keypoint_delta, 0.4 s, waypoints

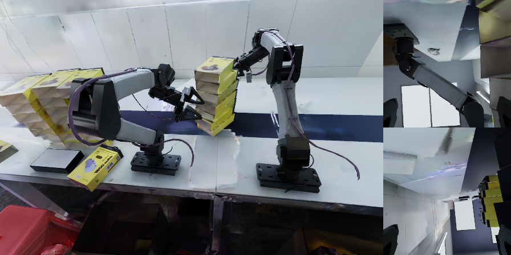R 175 367 855, -81 58 13, -22 -8 -97, 90. L 5 373 544, 87 48 -10, 15 -5 99, 90. Camera 572, -5 65 76, 100 8 0

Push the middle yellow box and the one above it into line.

R507512500508510498503504500 L504532507493516498490517499
